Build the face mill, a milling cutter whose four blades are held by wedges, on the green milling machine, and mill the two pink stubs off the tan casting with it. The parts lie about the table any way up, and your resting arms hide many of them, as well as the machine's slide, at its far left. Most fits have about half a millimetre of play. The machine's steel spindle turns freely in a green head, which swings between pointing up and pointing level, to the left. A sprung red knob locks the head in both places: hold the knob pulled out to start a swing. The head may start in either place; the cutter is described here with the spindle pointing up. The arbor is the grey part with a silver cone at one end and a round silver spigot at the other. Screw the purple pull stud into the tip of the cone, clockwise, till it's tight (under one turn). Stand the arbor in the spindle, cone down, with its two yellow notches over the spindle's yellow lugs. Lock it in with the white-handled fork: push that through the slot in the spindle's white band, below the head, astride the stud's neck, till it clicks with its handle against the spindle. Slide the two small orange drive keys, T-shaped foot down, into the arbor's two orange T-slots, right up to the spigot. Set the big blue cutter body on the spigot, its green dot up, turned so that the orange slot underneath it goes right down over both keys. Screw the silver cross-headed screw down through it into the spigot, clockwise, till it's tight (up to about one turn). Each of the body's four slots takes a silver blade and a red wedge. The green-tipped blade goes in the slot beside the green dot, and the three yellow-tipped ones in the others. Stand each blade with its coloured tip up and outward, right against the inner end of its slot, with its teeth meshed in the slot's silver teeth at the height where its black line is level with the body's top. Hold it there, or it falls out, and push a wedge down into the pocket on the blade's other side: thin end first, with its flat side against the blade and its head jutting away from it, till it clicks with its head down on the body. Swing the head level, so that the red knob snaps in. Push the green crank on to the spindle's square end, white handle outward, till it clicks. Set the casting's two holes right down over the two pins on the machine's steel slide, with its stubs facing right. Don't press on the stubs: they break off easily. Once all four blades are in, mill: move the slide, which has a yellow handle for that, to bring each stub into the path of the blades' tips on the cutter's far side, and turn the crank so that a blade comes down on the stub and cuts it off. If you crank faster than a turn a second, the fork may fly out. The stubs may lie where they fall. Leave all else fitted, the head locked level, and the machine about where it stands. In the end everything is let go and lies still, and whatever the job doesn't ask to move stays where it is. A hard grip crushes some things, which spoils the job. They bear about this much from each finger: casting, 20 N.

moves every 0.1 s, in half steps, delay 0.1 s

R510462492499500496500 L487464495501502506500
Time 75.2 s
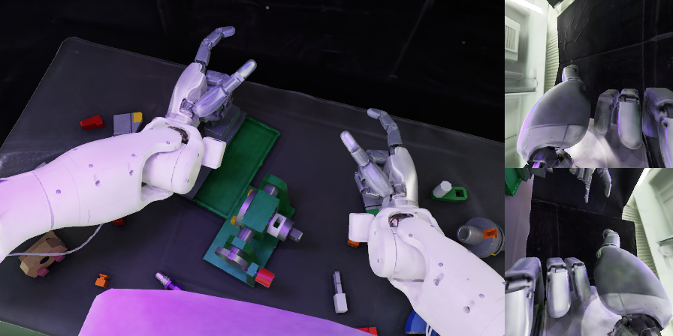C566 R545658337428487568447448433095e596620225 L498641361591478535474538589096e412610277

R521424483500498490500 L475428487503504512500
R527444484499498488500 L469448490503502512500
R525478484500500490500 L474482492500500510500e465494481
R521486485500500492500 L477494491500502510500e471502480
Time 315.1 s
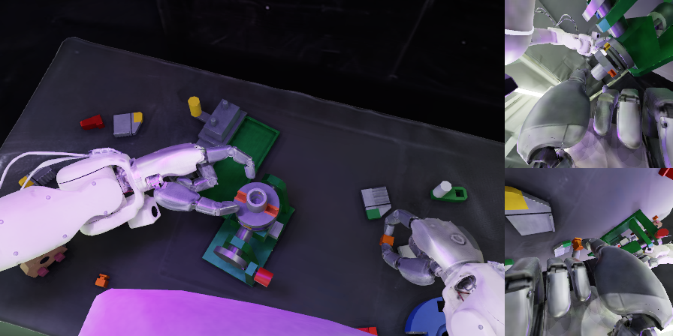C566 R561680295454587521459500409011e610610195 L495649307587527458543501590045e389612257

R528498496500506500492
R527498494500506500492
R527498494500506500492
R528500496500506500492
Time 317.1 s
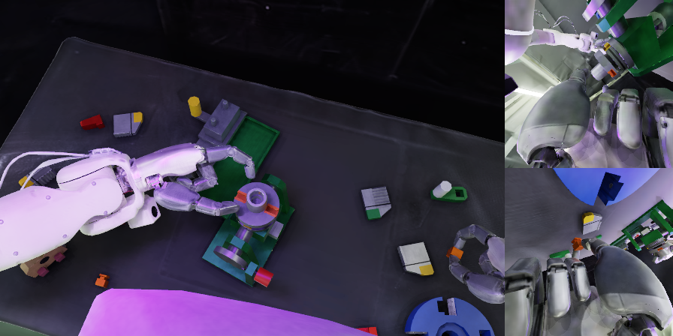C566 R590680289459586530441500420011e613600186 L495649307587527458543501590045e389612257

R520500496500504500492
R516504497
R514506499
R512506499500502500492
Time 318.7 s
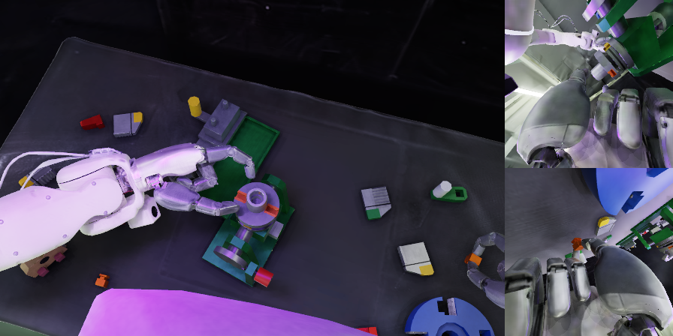C566 R599684288461586533436500423011e613600185 L495649307587527458543501590045e389612257

R506504499
R506504501
R504502501
R502502500
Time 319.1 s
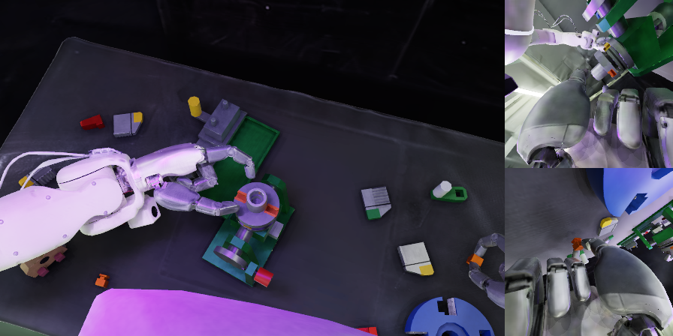C566 R600685287462586533435500424011e612601185 L495649307587527458543501590045e389612257

hold
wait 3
R500502500500502500492
R500506500
R500508500
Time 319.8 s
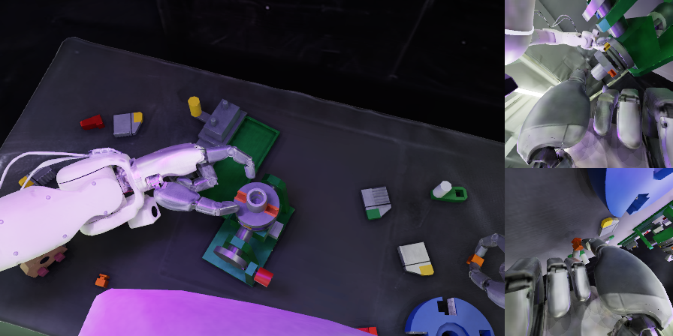C566 R600685287462586533435500424011e612601186 L495649307587527458543501590045e389612257

R500506500500502500492
R500506500
R502508500500504500492
R502508500
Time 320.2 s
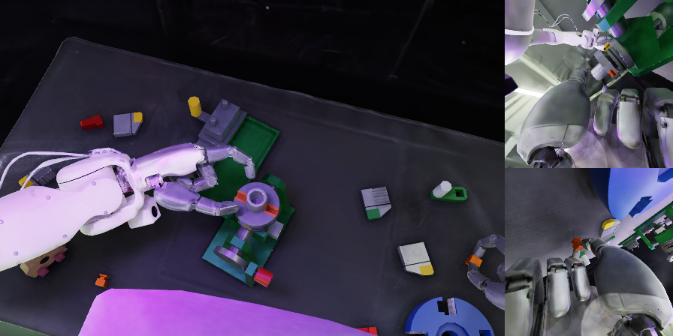C566 R600687287462586534434500425011e612602186 L495649307587527458543501590045e389612257

R500506500
hold
hold
hold
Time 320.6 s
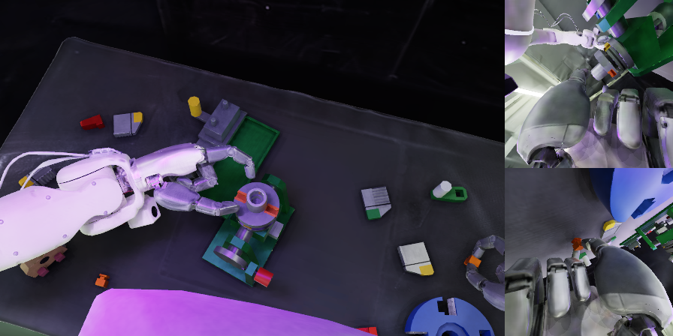C566 R600687287462586534433500426011e612602186 L495649307587527458543501590045e389612257

hold
R500504500
R500506500
R500506500
R500506500
R500506500
